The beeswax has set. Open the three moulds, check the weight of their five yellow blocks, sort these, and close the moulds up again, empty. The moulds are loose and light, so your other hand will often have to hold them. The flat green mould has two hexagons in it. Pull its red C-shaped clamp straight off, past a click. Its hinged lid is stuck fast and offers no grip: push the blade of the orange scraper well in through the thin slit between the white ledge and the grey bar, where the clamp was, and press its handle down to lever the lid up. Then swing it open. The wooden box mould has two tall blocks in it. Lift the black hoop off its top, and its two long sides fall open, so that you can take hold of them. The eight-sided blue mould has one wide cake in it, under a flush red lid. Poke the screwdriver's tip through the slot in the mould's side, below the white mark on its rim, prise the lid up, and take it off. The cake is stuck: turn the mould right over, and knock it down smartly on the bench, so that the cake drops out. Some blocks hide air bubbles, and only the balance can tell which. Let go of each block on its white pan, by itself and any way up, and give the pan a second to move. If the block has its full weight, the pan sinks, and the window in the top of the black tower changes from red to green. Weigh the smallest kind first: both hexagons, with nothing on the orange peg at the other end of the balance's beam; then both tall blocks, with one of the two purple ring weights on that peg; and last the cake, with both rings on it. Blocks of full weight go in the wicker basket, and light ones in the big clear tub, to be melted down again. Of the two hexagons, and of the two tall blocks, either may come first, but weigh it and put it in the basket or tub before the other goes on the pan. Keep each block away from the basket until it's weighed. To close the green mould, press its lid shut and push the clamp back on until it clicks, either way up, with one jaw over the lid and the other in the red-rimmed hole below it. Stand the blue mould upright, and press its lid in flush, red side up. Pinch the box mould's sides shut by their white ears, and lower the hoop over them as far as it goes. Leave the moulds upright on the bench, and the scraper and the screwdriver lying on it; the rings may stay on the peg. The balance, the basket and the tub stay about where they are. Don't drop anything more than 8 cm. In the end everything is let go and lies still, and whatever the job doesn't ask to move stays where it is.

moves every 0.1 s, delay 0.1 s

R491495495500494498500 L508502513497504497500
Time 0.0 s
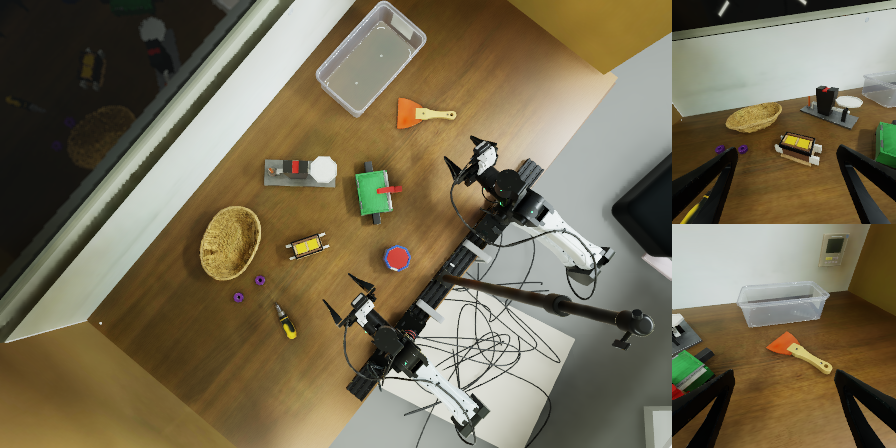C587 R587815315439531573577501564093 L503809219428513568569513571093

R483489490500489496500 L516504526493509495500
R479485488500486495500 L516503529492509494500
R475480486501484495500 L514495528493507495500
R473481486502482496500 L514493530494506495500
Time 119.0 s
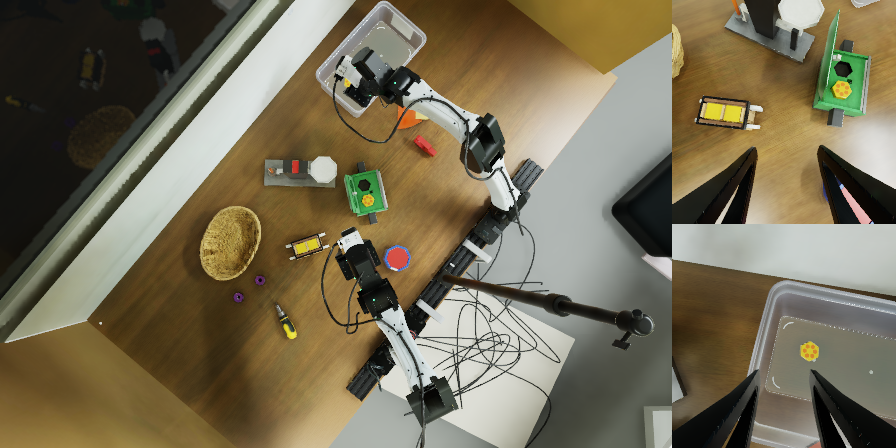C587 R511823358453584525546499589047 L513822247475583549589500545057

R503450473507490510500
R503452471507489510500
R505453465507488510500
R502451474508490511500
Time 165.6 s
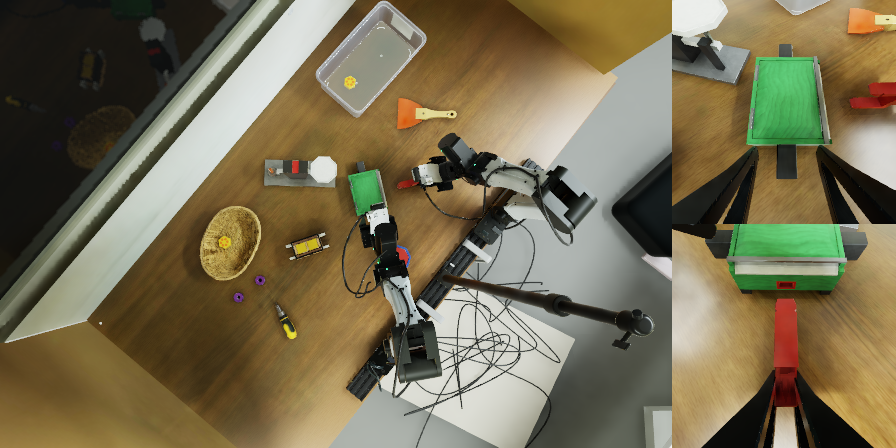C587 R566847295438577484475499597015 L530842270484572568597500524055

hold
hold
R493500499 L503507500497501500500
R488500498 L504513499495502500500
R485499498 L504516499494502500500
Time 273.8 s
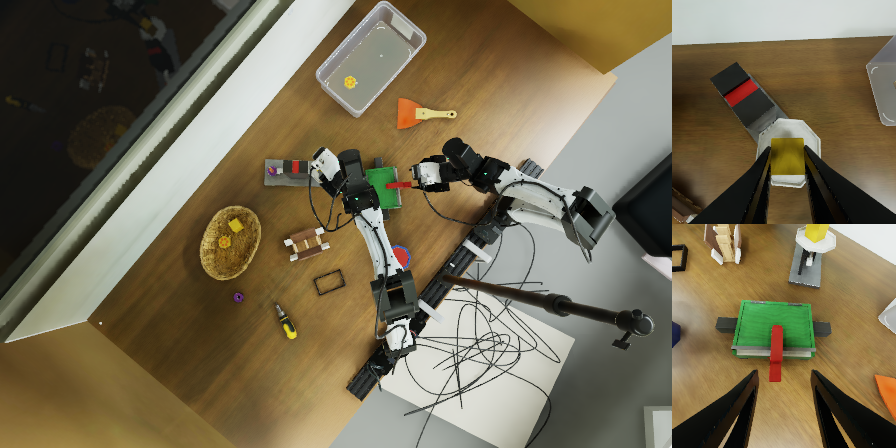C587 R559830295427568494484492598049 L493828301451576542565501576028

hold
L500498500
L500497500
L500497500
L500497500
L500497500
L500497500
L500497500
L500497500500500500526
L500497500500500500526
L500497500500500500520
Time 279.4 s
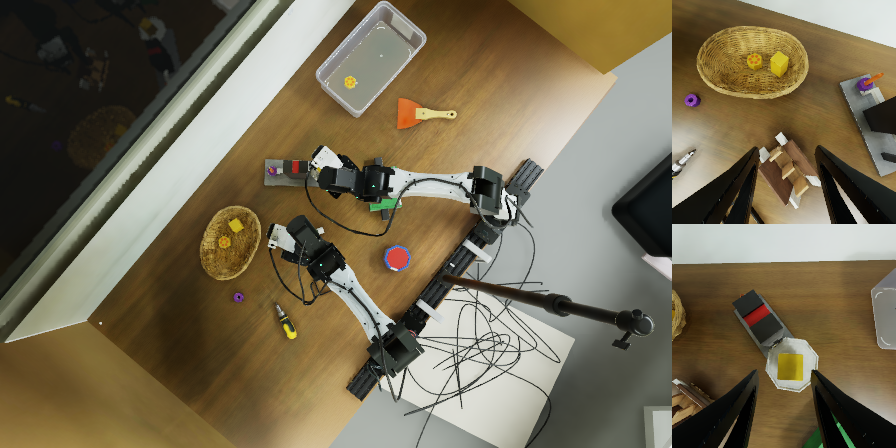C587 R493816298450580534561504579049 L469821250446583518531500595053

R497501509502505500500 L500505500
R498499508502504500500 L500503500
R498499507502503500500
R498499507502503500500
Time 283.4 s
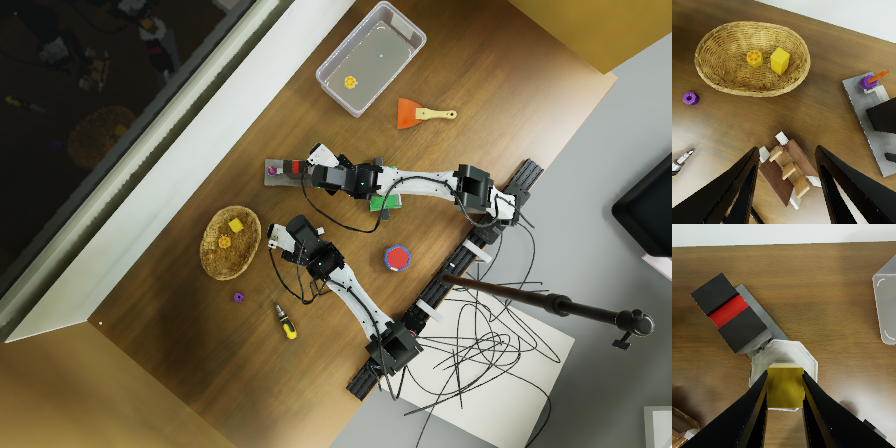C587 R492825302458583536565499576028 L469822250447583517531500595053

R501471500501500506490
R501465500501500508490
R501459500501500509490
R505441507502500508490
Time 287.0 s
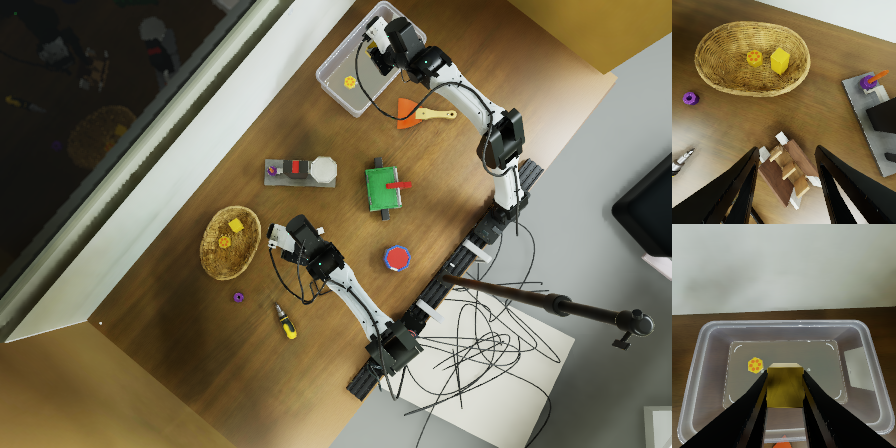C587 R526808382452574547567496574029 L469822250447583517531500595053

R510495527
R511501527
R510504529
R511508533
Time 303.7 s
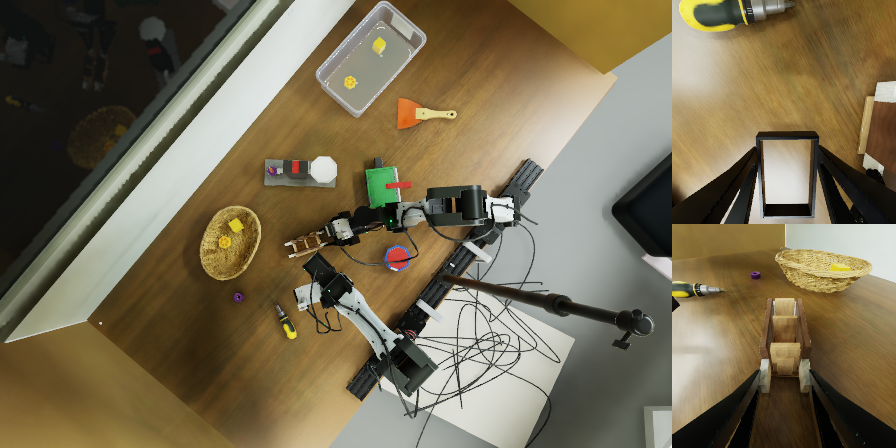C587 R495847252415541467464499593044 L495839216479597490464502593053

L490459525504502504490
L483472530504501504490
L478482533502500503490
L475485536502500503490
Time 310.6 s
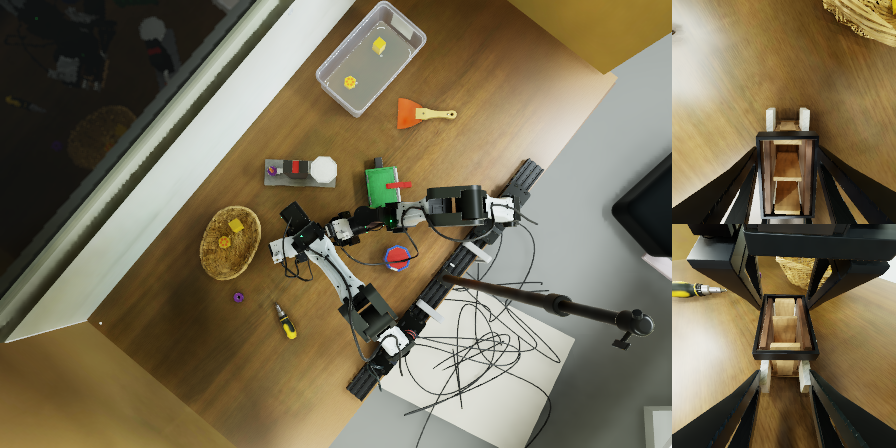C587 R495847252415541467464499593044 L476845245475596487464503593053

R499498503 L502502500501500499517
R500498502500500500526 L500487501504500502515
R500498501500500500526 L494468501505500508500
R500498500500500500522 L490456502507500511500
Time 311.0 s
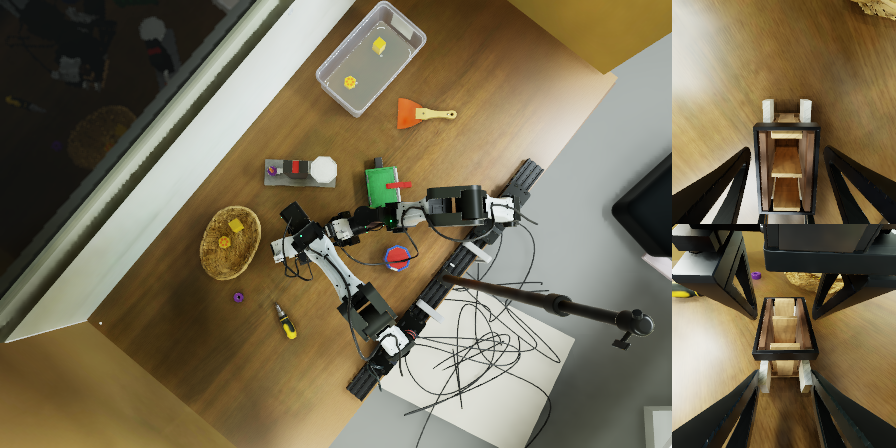C587 R495847252415541467464499593058 L478846246480597489464503593069

R498484501500500504500 L488452503507499511500
R495469501500500507500 L489457502505499510500
R493455502500500510500 L488463502503499509500
R492436501500499510500 L477449491502500512500
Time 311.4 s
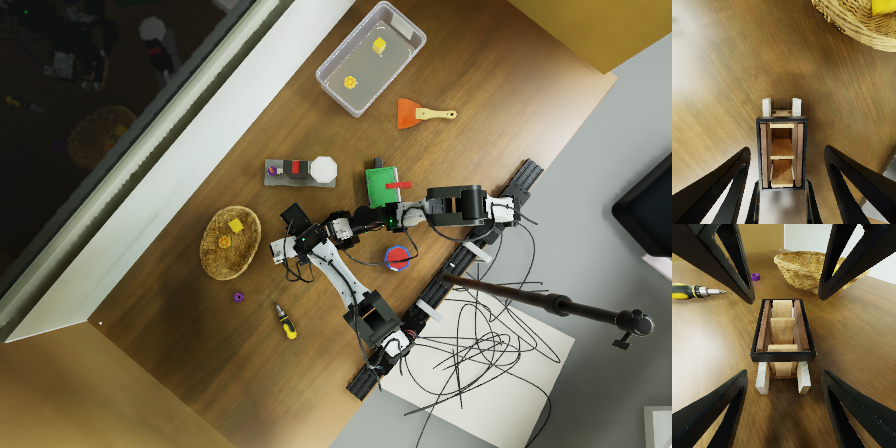C587 R495846252414540468465499594069 L478840247477597494463497593069

R492424501500499509500 L465433480502500516500
R493438501500499507500 L467438482502500516500
R499447509501501504500 L460452476500502519500
R508460517502503498500 L460471471496504520500
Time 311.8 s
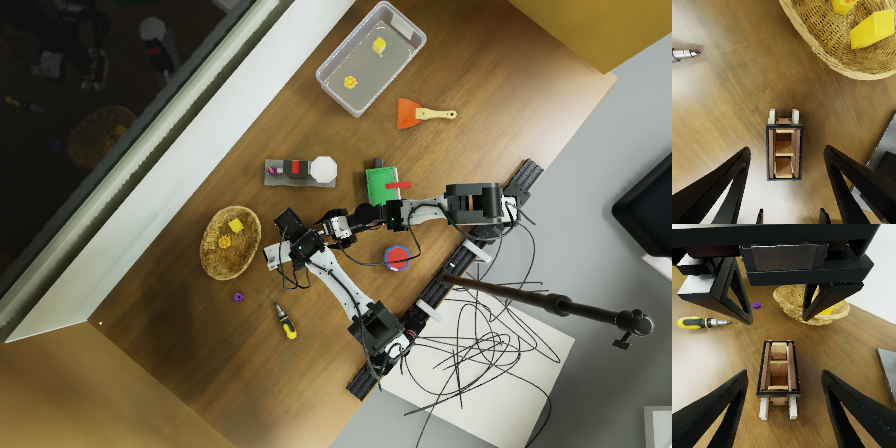C587 R492829252412535468465497594069 L473830244472596495463494593069

R512457524503504496500 L459481462493505521500
R507457518502503501500 L470483464491504516500
R509463516503502500500 L470479464491505517482
R516477516504502494500 L465476465492505519482
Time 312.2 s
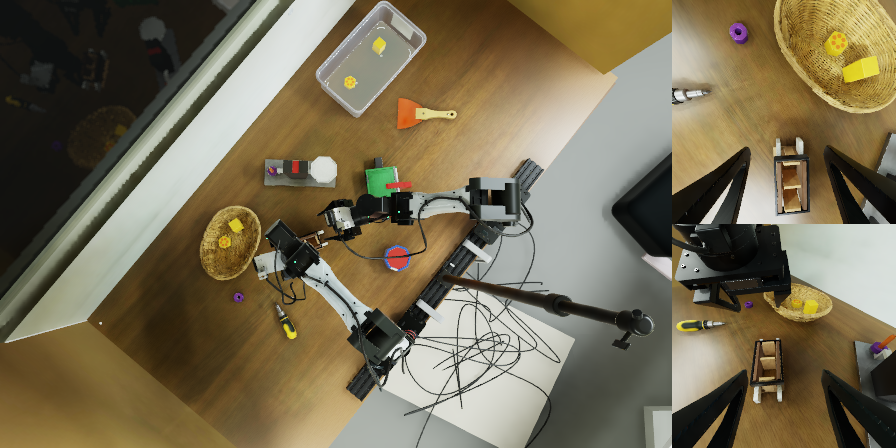C587 R495821259413542473470499595069 L464830237461592495467491594064

R521482519504503491500 L460475458491505521492
R513477515504502497500 L470476464491504517500
R511475515504502498500 L472477464489504516500
R516480516505502495500 L469476464490504518500
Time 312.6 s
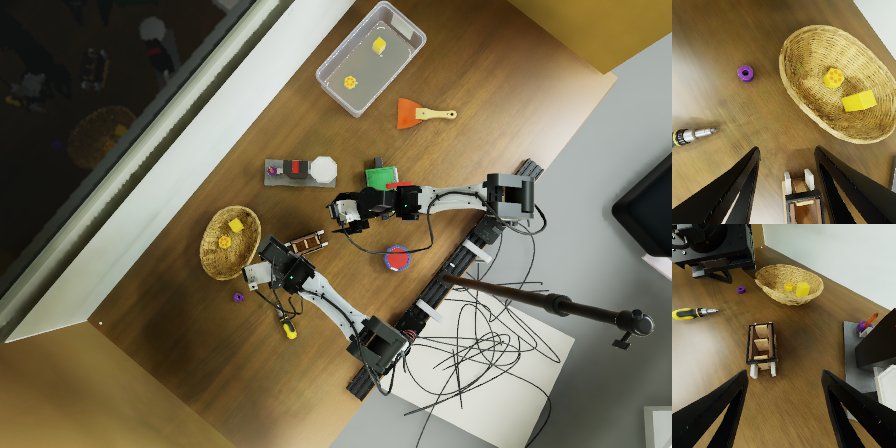C587 R501820264419554478474501597069 L454830229449586495472489595052

R520481520505503492500 L464476458490504520500
R512478515504501497500 L474477463490503515500
R511476515504501498500 L476482464488503513500
R516481516505501495500 L472485465489504515500
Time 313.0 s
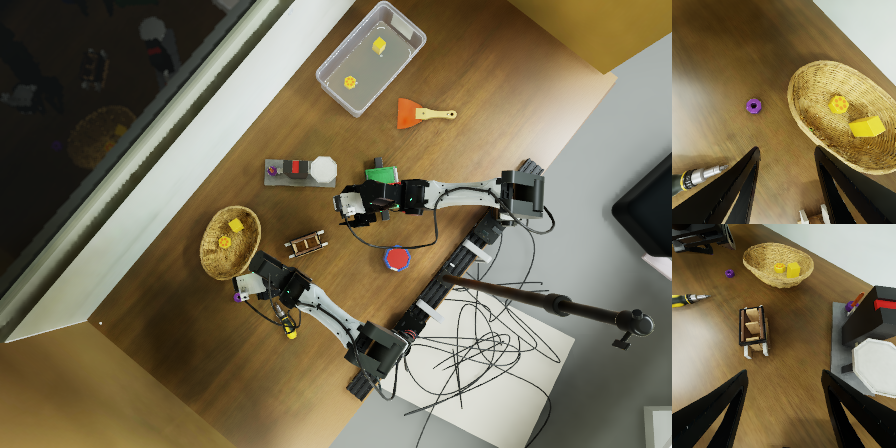C587 R506819270425564483479502598069 L444829222438578495478488597052

R520482519505502492500 L467489460489504515500
R512480515505501497500 L478491464488502510500
R511485511504500496500 L480501469489503509500
R516495507503499492500 L478511471490504510500
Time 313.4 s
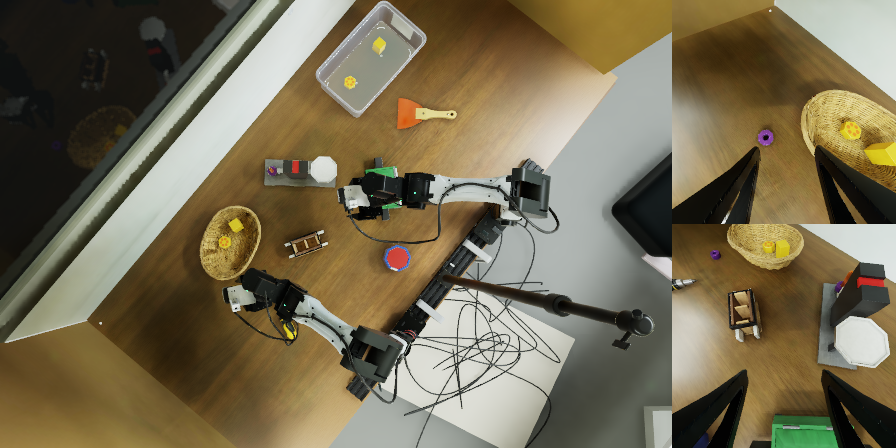C587 R511819275432573487483502599069 L435828214429570494482490598052

R519500506503499490500 L479520469490504509500
R512496505503498494500 L488517472490502504500
R505492503502498498500 L496515484491502502500
R502492502502498501500 L498511494494501503500
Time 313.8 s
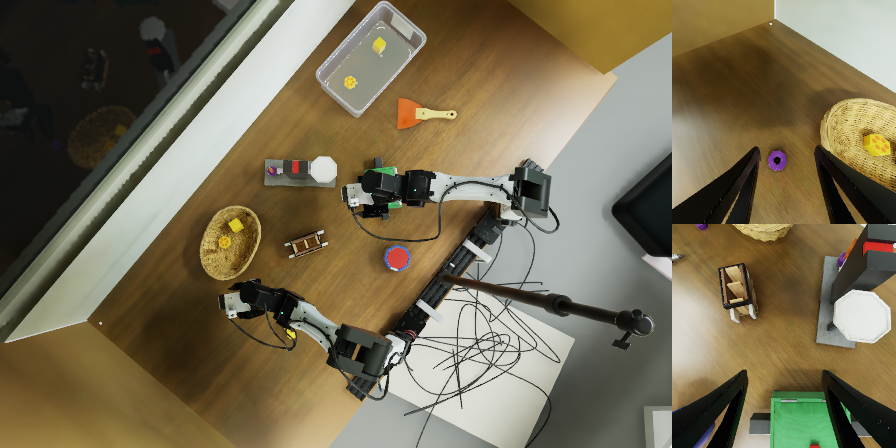C587 R517821277443581489485502599069 L428835208422563495488492599052

R502494501 L499512495494500503500
R503495500501498500500 L501513494495499502500
R504496500 L500508493495499502500
R504495500 L500504494495499502500
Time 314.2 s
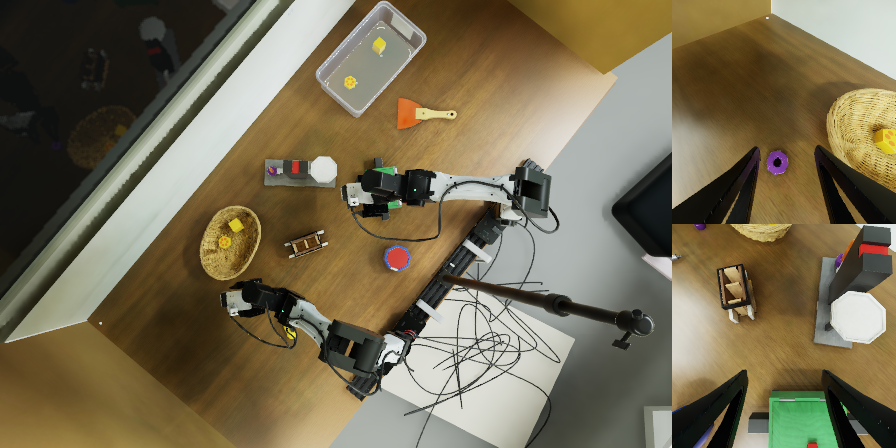C587 R517820277443581490485501599069 L428841208421562496490494599052

R503495500 L499502495496499502500
R504495500501497500500 L499502495496499503500
R504496500501497499500 L500502496496499503500
R504495500 L501503496496499502500
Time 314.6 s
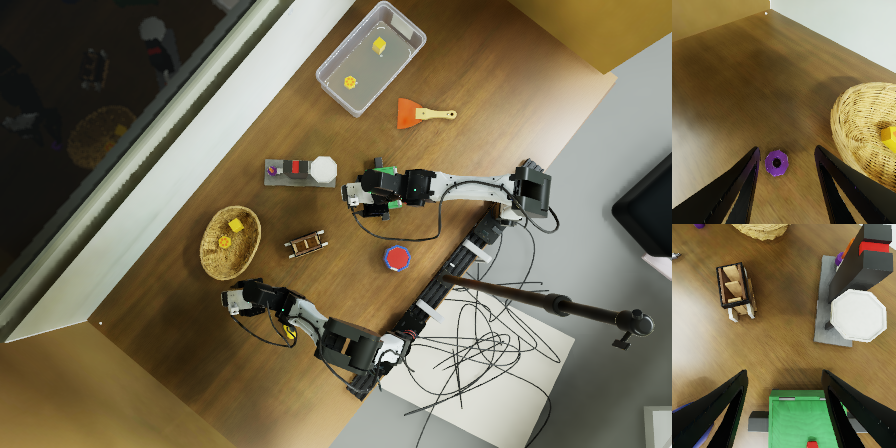C587 R517821277444582490485501599069 L428844208421561496490494599052

R501494499 L501500496496499502500
R500493499 L500496496496498503500
R500494499 L499493496496498503500
R500494499 L499493495496498503500
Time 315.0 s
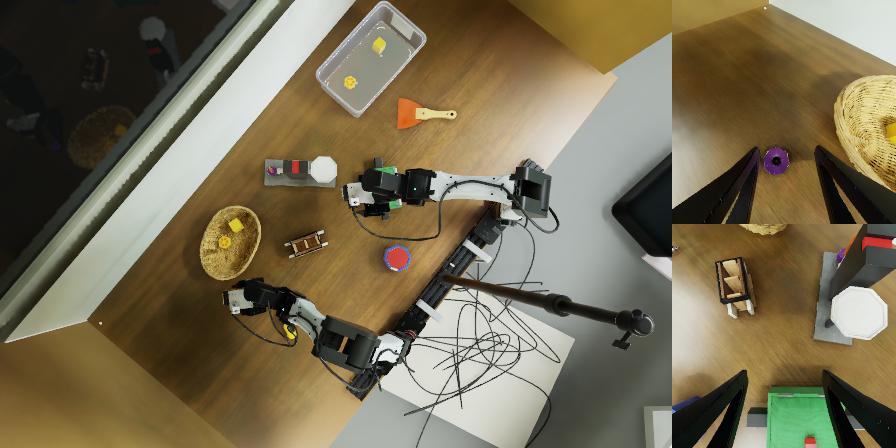C587 R518821278445583490484501599069 L428847208421562496491494599052

R500494499 L499493494496498503500
R500495500 L499493494496498503500
R500496500 L499493494496498502500
R500497499 L499494495497498502500
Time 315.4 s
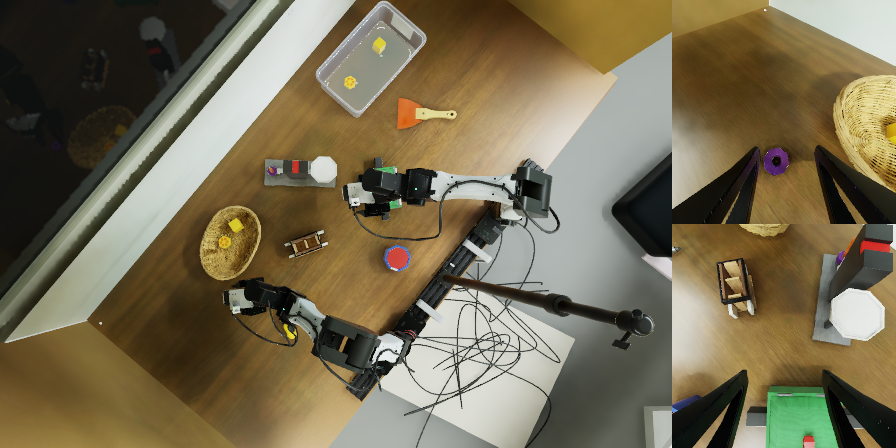C587 R518820278444582490483500599069 L428846208421561495491495599052

L499494497
L499494498
L499495500
L499495501
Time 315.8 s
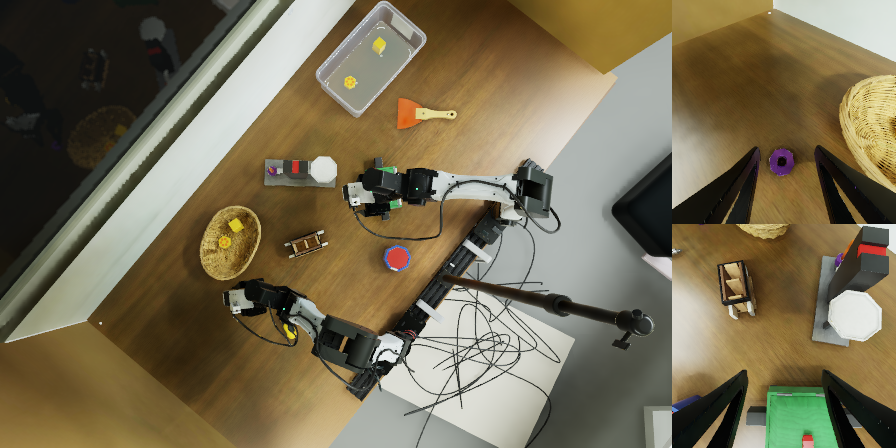C587 R518819278444582490483500599069 L428846207421561493489498599052

L499495501
L499495501
L499495501
L499496501
L499496501
L500498501
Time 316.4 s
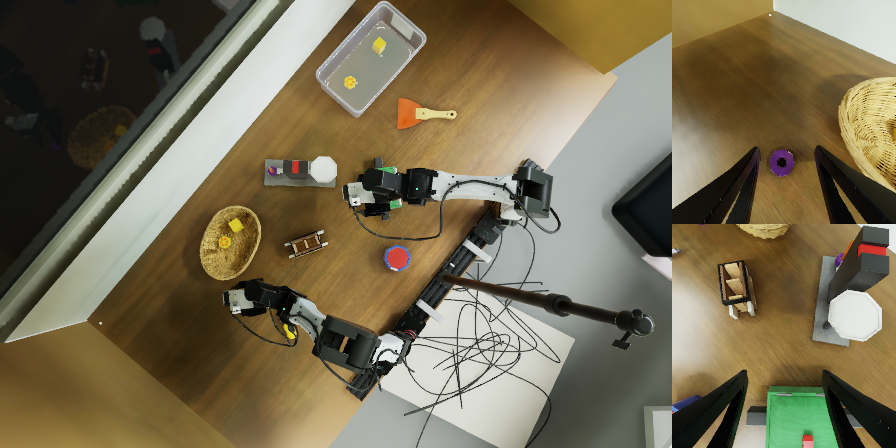C587 R518819278444582490483500599069 L428846207420560493489498599052

hold
hold
L500505500501494498500
L500511499501488497500
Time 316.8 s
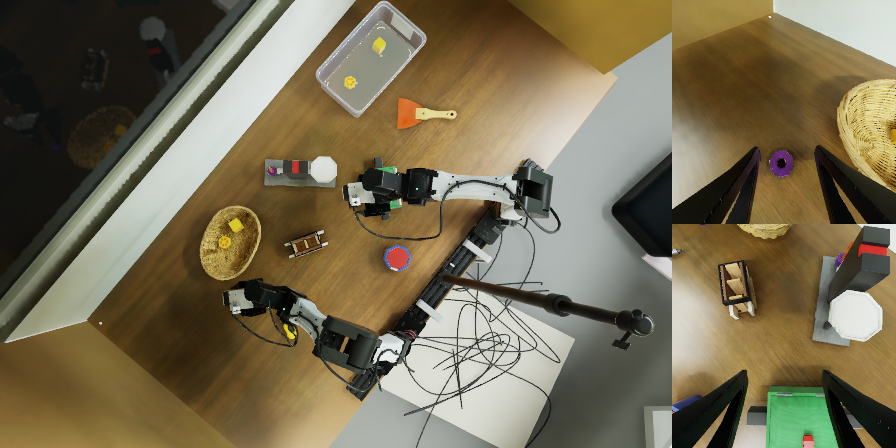C587 R518819278444582490483500599069 L428845207420560492489498599052

L499514499501485496500
L494514498501484498500
L495518496501486498500
L497520495500490498500
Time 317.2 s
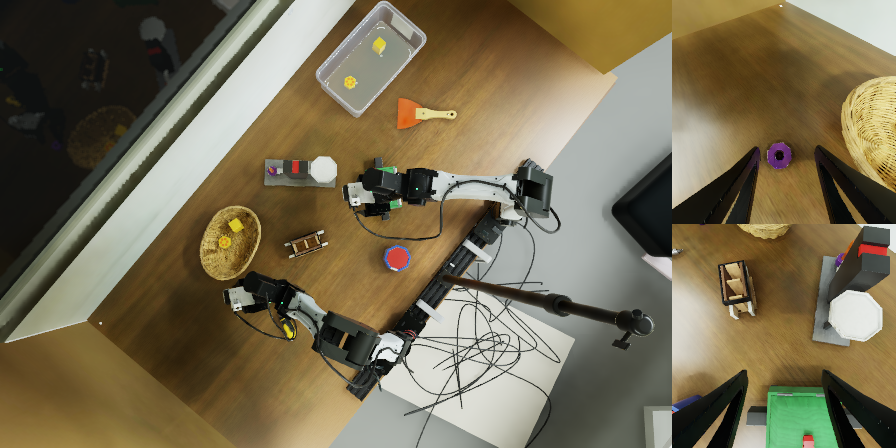C587 R518819278444582490483500599069 L429847208424563484479498598052

L498518495500493498500
L498517496499495497500
L498517497499497497500
L498518498498497497500
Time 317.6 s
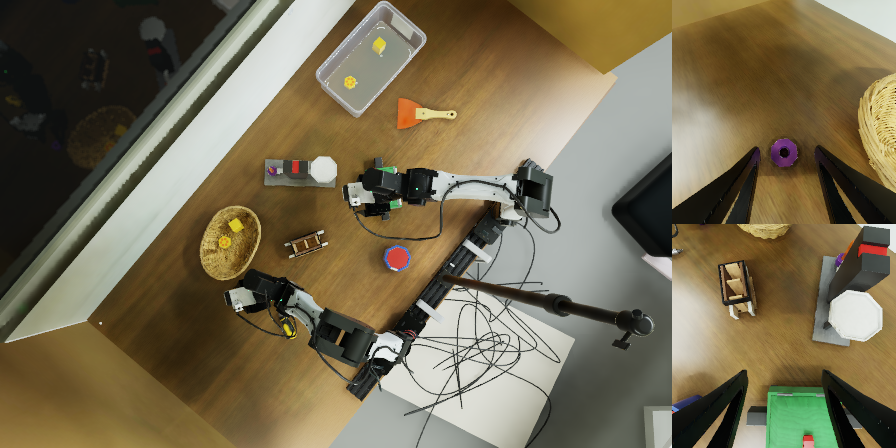C587 R518819278444582490483500599069 L430850206426564480473499596052

L497517498498498497500
L497514499499498498500
L496511499
L496510499
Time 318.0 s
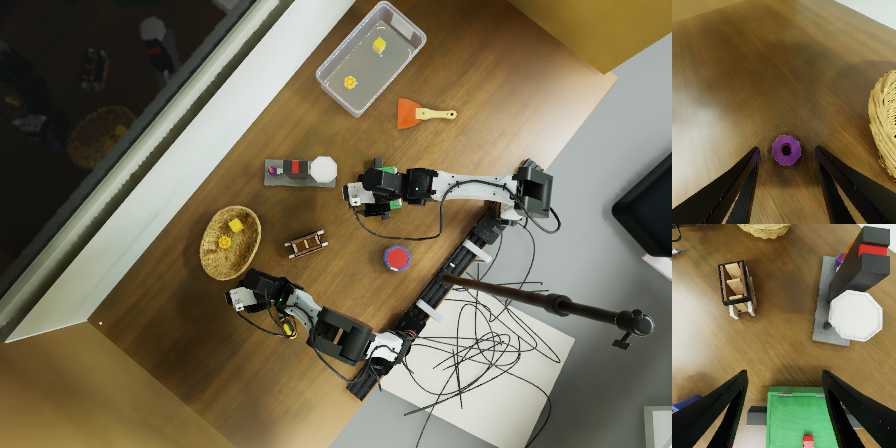C587 R518819278444582490483500599069 L431852206427565480473500596052

L496510499
L496510499
L498509499
L498505499
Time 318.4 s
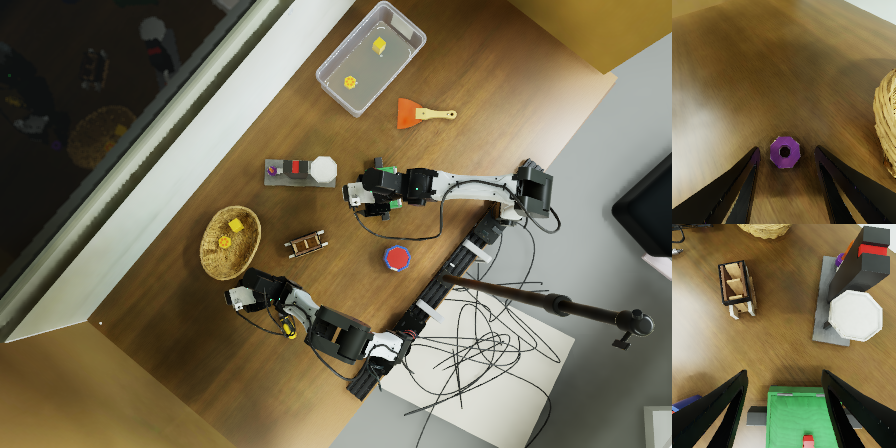C587 R518819278444582490483500599069 L430854206428566479473500596052

L499501499
hold
hold
hold
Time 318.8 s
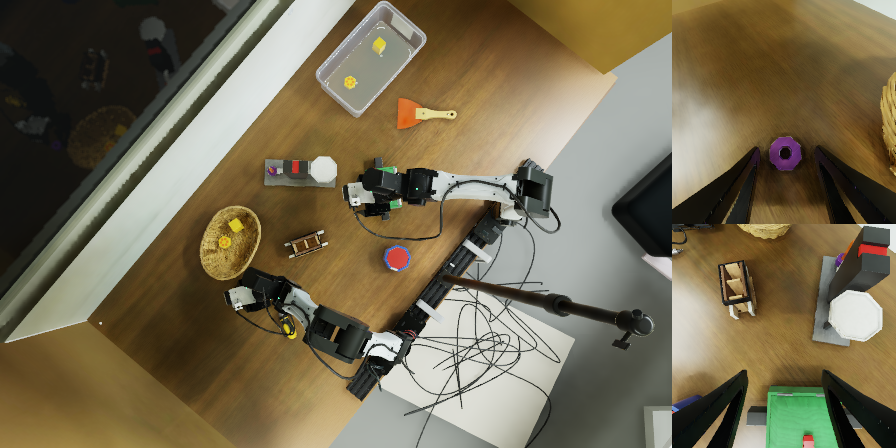C587 R518819278444582490483500599069 L430855206428566478472500596052

hold
L500500500500500500460
L500500500500500500460
L500500500500500500470
L500500500500500500473
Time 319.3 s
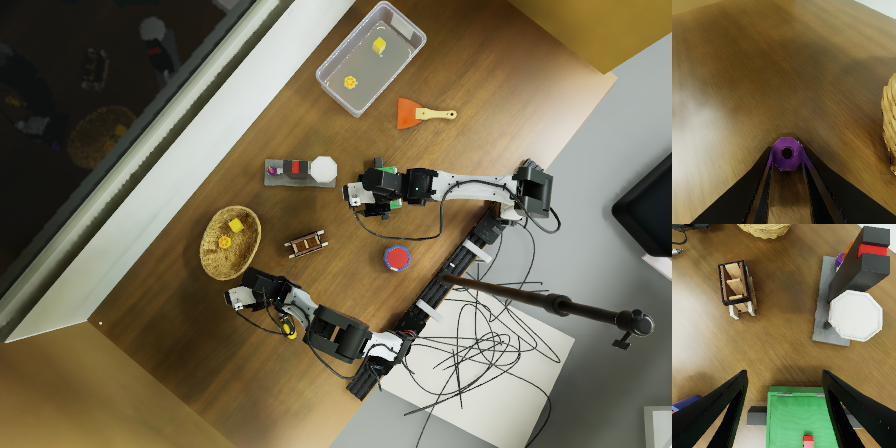C587 R518819278444582490483500599069 L430855206428566478471501596027

L500500500500500500473
L500500500500500500473
L497486501501500503490
L494472502503500506490
L493466503504500507490
L491460504504500508490
L493441503504500508490
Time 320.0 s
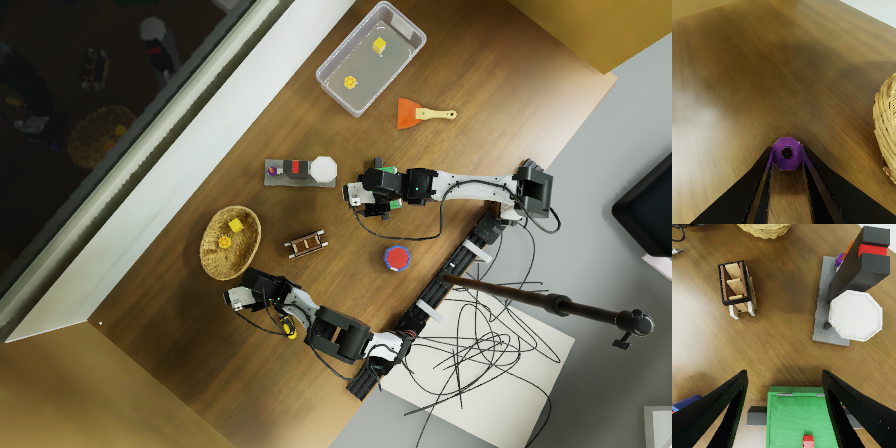C587 R518819278444582490483500599069 L429852206427565479471499596027

L495426502503500506490
L497416512503506507490
L497414523504512509490
L506443533502520506490
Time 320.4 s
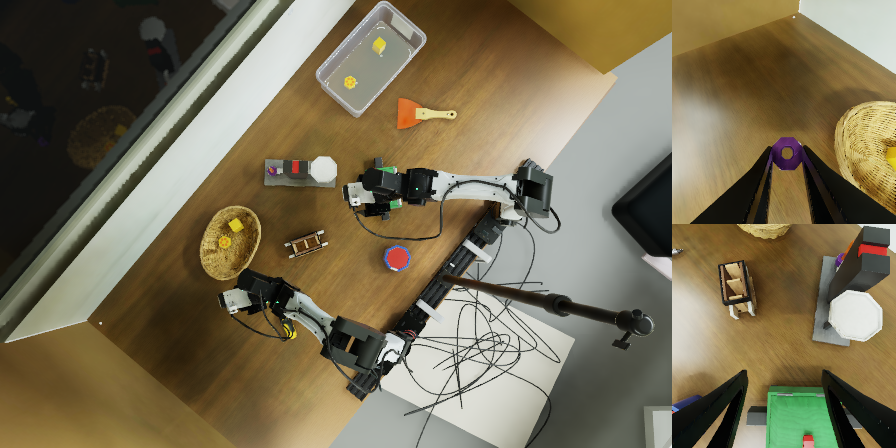C587 R518819278444582490483500599069 L429834207425564480472498596027

L512471542500526503490
L515489546498529502490
L518497545497530500490
L520499545497531500490
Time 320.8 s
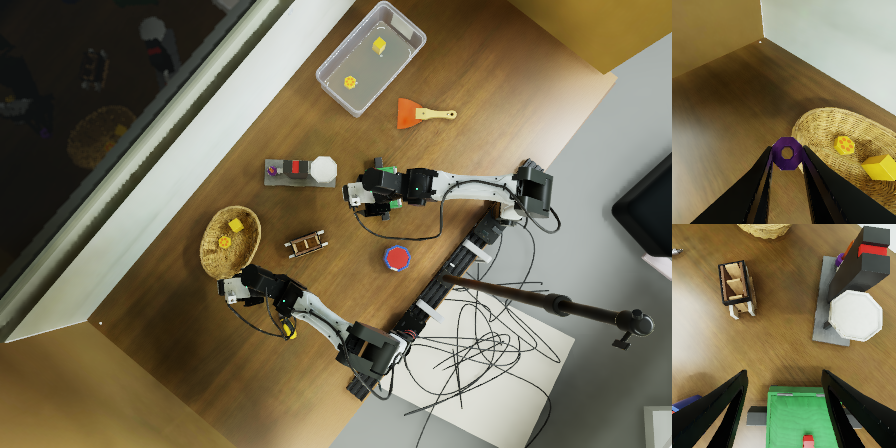C587 R518819278444582490483500599069 L430825219420560497493496600027

L519497545498531501490
L518499548498532501490
L517502549497532501490
L517500550498532501490
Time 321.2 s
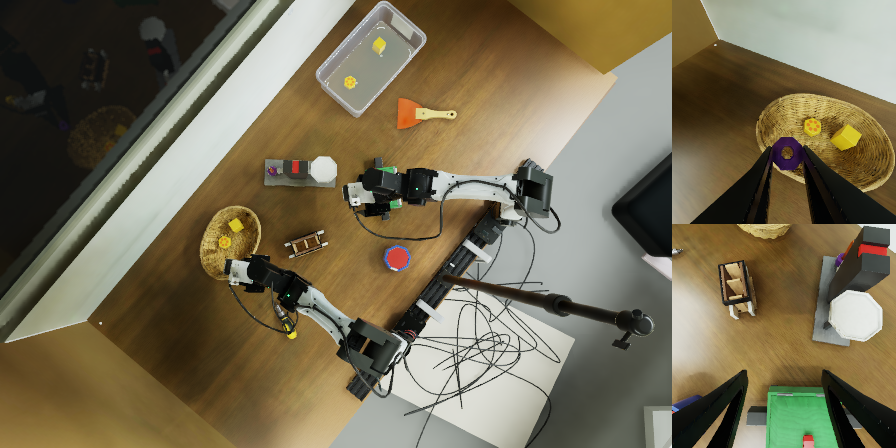C587 R518819278444582490483500599069 L433825232422560518520498598027

L517500551498533501490
L516500551498533501490
L516498552499533502490
L517497552499533503490
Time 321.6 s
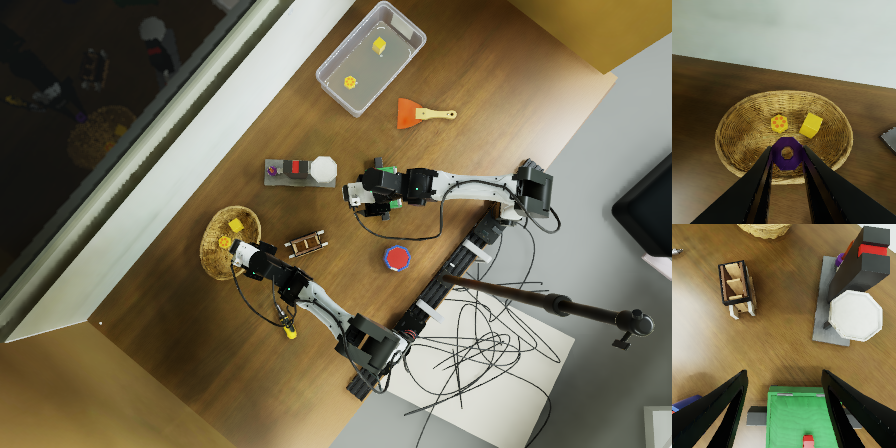C587 R518819278444582490483500599069 L436826245429561537546500589027

L519498551499533502490
L520498550499533502490
L520496550500533503490
L520495550500533503490
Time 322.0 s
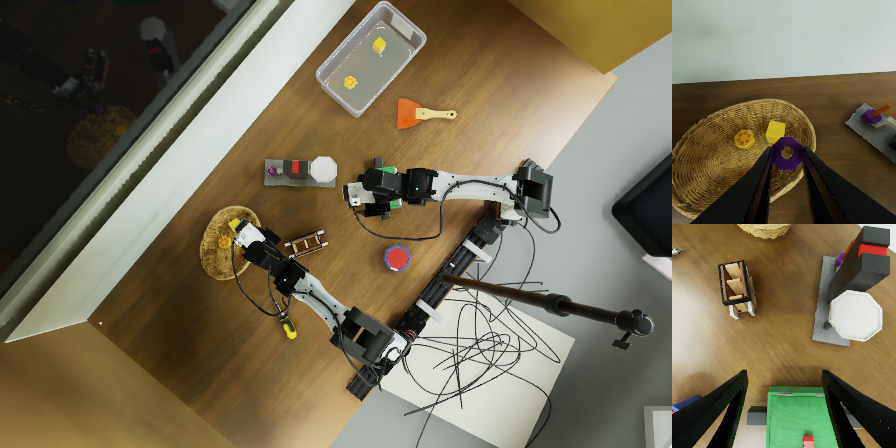C587 R518819278444582490483500599069 L439827258442561554569502572027

L521495550501533503490
L521494550501534503490
L522494549501534503490
L522494548502533504490
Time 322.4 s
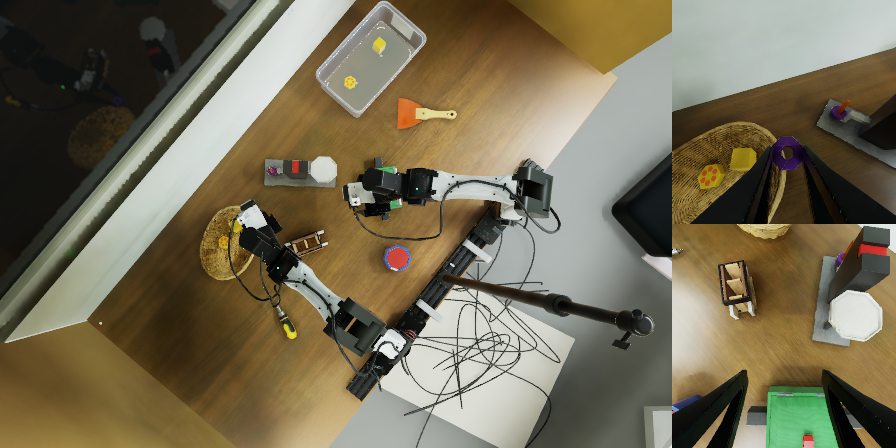C587 R518819278444582490483500599069 L442827270457562565585503553027

L522493548503533504490
L523494547503533504490
L522493547503533504490
L522493545504533504490
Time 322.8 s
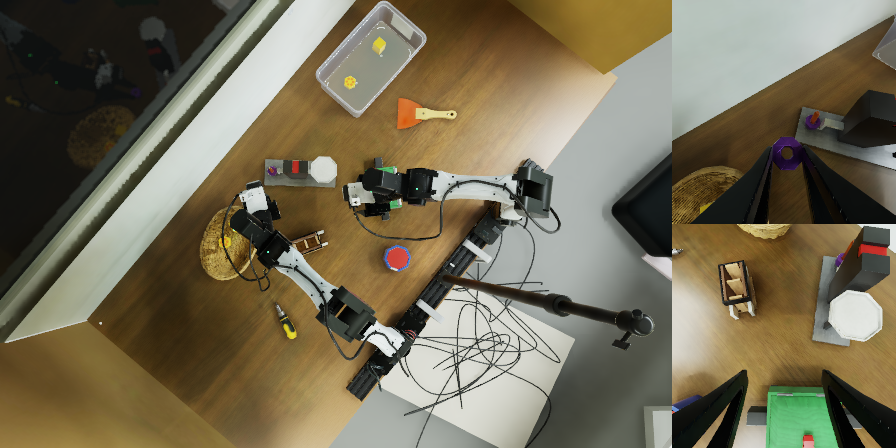C587 R518819278444582490483500599069 L446827286479564574597503524027

L521492542505531504490
L519493533505525504490
L516499524504520503490
L513504517503515501490
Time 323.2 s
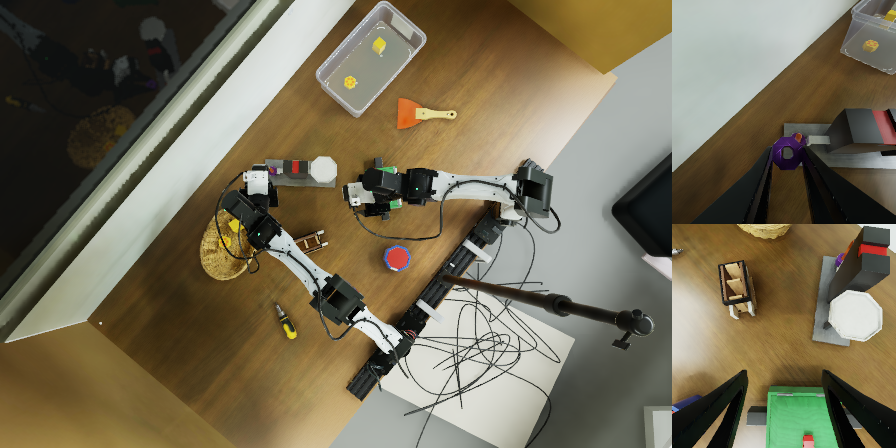C587 R518819278444582490483500599069 L449828297497564577600504500027

L511507514502513500490
L511508512502511499490
L510506511502510499490
L511504511502509499490
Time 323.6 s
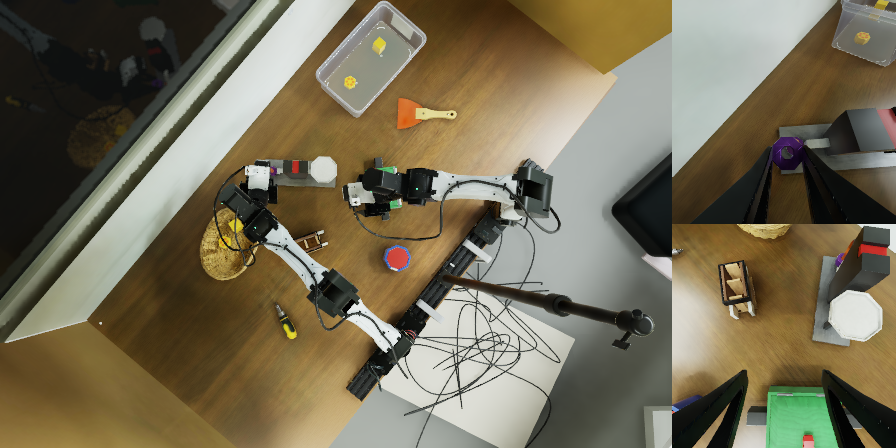C587 R518819278444582490483500599069 L450831300504566575600504492027

L510503511503508499490
L510504510503508498490
L510504509502508498490
L510502508503507499490
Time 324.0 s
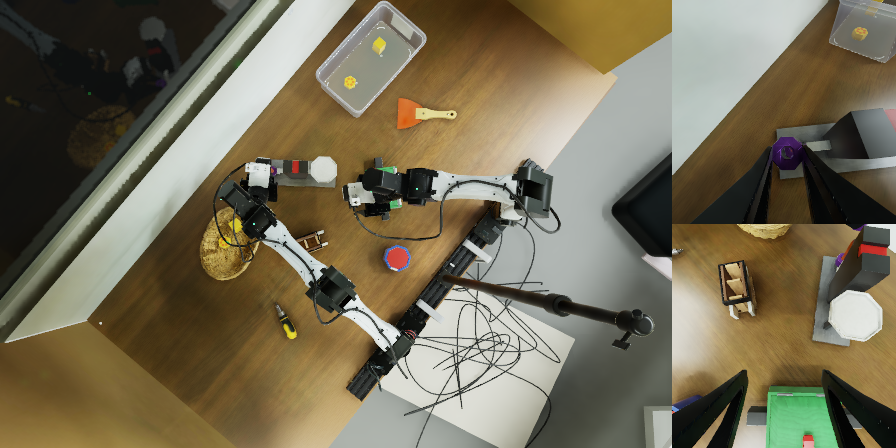C587 R518819278444582490483500599069 L450833302507567574599502489027

L509499507503506499490
L509496506504506499490
L509497506504506499490
L509498505504505499490
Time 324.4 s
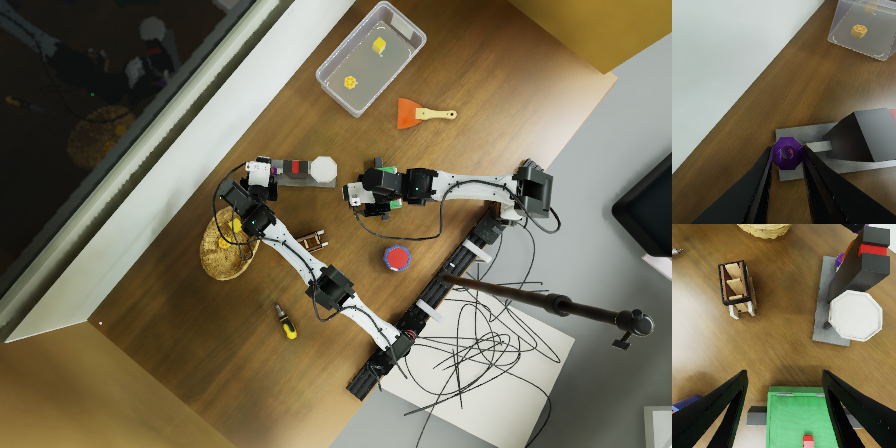C587 R518819278444582490483500599069 L451834302508567573599502488027

L509498505503505499490
L508500504502504499490
L507501502501503499490
L503501501
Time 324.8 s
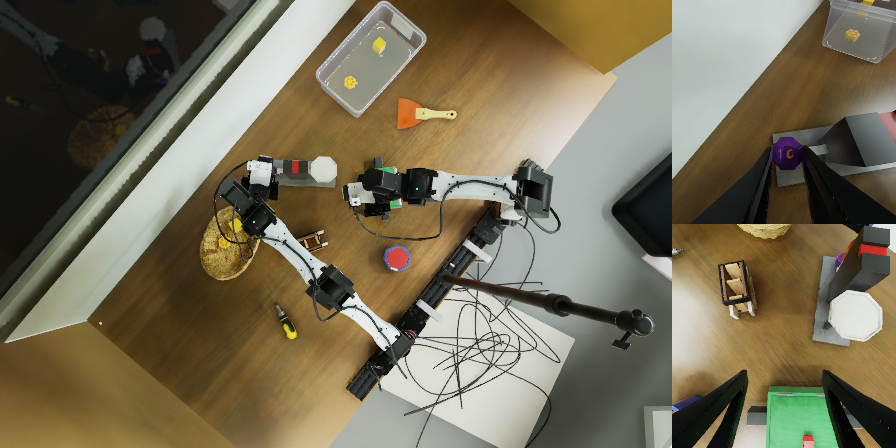C587 R518819278444582490483500599069 L452833303510565575599502484027

L501502500
L500502499
L499502499
L499502499
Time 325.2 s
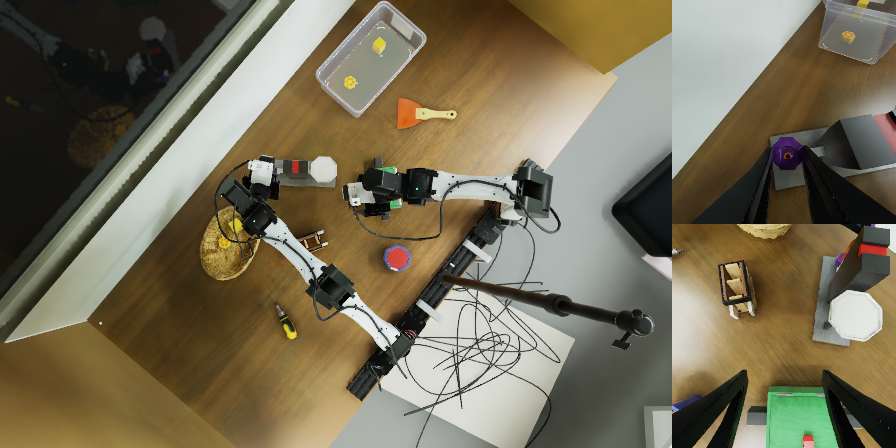C587 R518819278444582490483500599069 L453833304512565575599502483027

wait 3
L500509499499500499490
L500516498498500498490
L501521498497500497490
L501520498497500497490
L501515498
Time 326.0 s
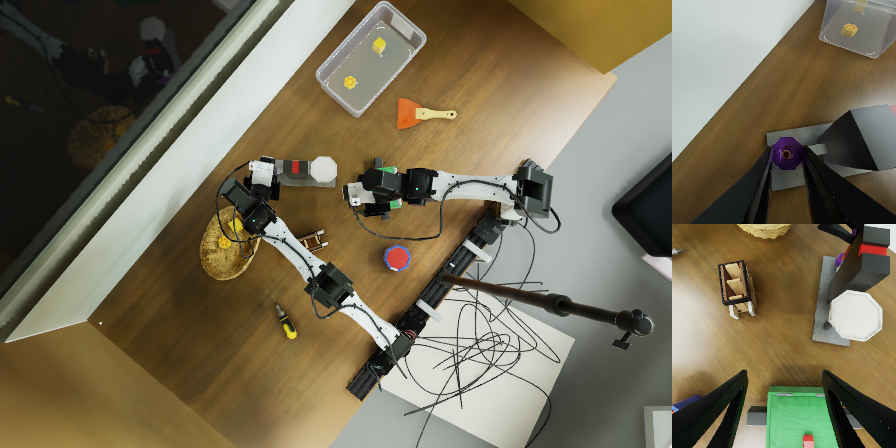C587 R518819278444582490483500599069 L453838303513566574599499483027

L501507499
L501508499499500498490
L501510499
L502512499
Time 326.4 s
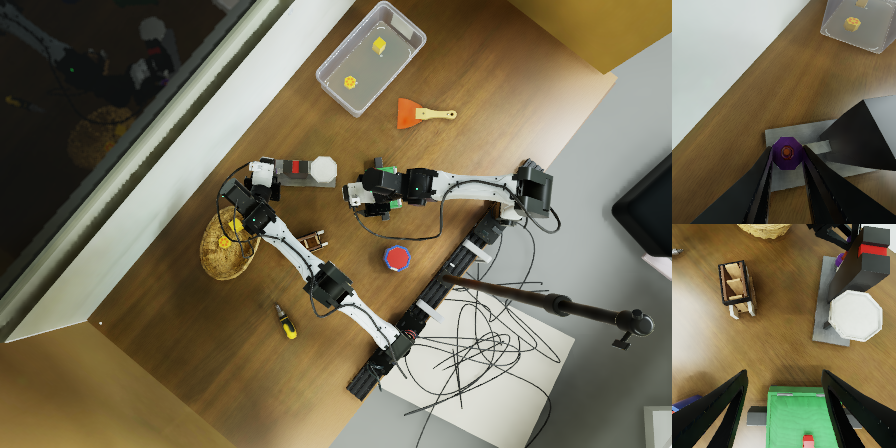C587 R518819278444582490483500599069 L453841303514567573599498483027

L502512498498500498490
L502512498498500497490
L502511498498500497490
L502509498
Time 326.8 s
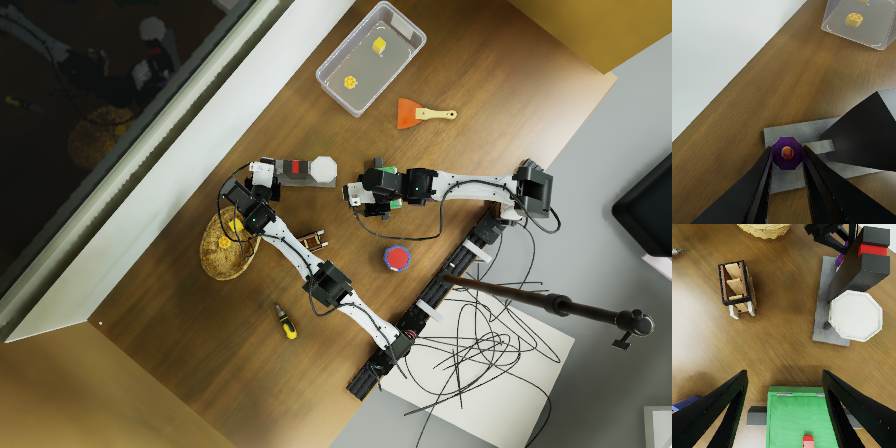C587 R518819278444582490483500599069 L453843303514567573599497483027

L502505498
L502503498
L502504498
L501503499
L501503499
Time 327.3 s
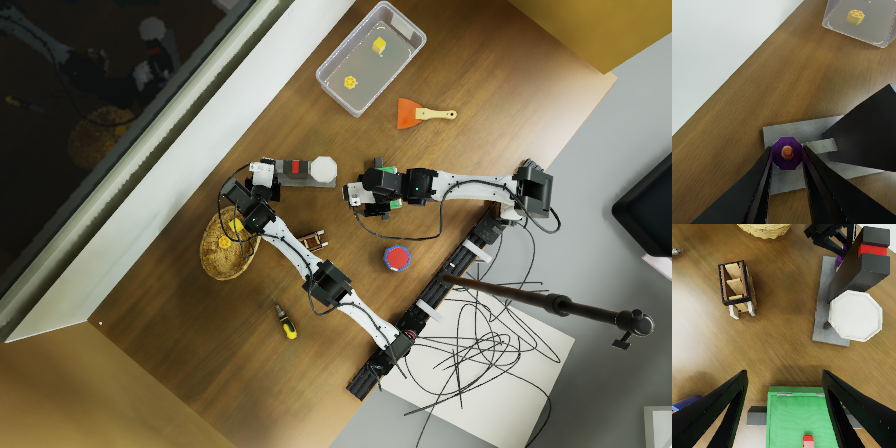C587 R518819278444582490483500599069 L453844303514568572599497483027

L501502499
hold
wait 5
R506505487499493502500 L501501499500500499514
R513509474499486503500 L501501499500500500511
